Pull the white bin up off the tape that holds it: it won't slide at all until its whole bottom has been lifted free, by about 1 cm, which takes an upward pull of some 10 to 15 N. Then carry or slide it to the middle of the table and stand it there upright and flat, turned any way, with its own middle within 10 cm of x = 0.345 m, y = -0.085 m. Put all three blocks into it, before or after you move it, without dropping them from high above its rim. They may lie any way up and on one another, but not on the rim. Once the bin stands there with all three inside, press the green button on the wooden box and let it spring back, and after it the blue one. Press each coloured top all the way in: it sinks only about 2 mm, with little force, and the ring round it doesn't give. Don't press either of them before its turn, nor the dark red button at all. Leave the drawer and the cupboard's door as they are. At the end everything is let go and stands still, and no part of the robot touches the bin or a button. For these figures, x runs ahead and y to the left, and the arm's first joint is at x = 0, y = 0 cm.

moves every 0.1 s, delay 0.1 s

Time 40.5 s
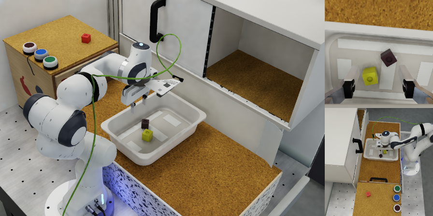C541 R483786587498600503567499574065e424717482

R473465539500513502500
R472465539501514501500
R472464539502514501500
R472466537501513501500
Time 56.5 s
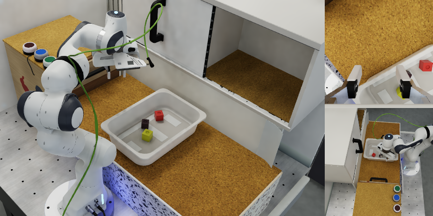C541 R456762606497599510597500525057e418716488

R468483504
R469485506499500500500
R468489507
R467491509498500500500
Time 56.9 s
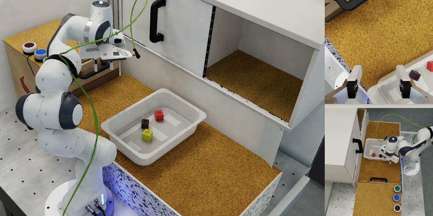C541 R442756608498600509597500526057e418716488

R467494510
R468496511498500500500
R468498512
R467499512498501500500
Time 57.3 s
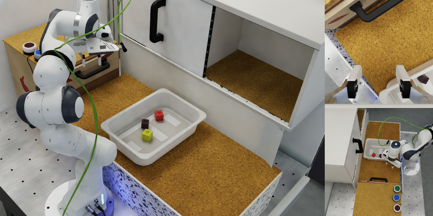C541 R427754614498600506597500526057e418714493

R467499513
R468500513499500499500
R468500513
R468500513499500500500
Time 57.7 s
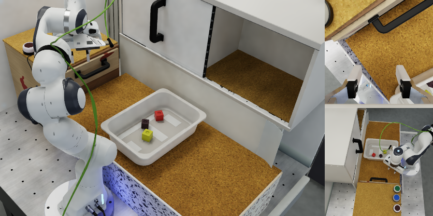C541 R416754618499600505597499525057e419712498

R467499513
R468499513498500500500
R467500513
R468500513
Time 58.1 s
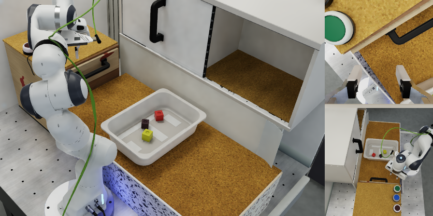C541 R400754624499600503597500526057e420710506

R470499513499500499500
R472499512
R483499508
R487500506499501500500
